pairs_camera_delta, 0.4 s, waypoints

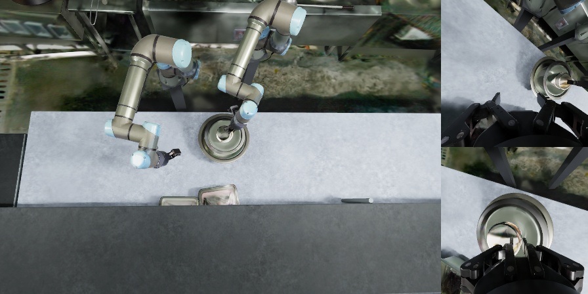R 62 -92 1452, -23 27 94, 91 -28 30, 24. L -251 60 1322, 25 2 97, 82 -53 -20, 88. Camera 1600, 4 -21 -98

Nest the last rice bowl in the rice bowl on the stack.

R: position x=+17 y=-13 z=-43 grip=+1
